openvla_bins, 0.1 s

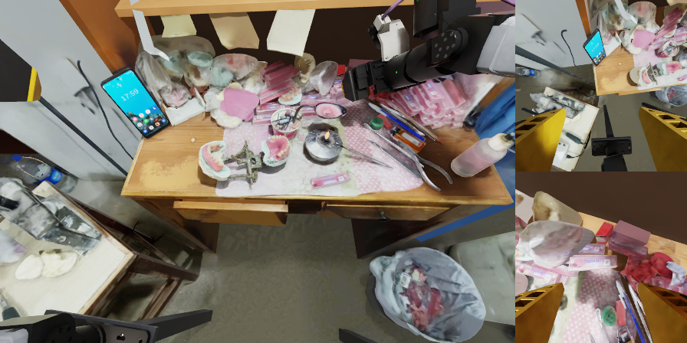R 252 -202 510, -13 -18 98, 95 -30 7, 93. L -302 -97 256, 13 3 99, 99 11 -13, 93. Camera 612, -6 -49 -87

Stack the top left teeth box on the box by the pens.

128 128 128 128 128 128 255 128 128 128 128 128 128 255
